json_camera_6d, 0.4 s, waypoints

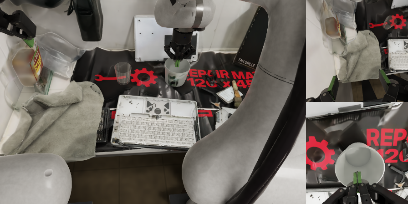R 102 -164 917, -7 67 74, 99 -2 11, 3. L -338 -141 516, -9 26 96, 99 -1 10, 87. Camera 694, 6 -65 -76
{"right": {"position": [0.102, -0.164, 0.917], "rotation": [-0.089, -0.744, 0.662, 0.994, -0.021, 0.111], "gripper": 0.003}, "left": {"position": [-0.338, -0.141, 0.516], "rotation": [-0.038, -0.966, 0.256, 0.995, -0.013, 0.100], "gripper": 0.087}}

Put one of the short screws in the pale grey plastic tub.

{"right": {"position": [0.105, -0.146, 0.949], "rotation": [-0.060, -0.758, 0.650, 0.996, -0.002, 0.090], "gripper": 0.000}, "left": {"position": [-0.338, -0.141, 0.516], "rotation": [-0.038, -0.966, 0.256, 0.995, -0.013, 0.100], "gripper": 0.087}}
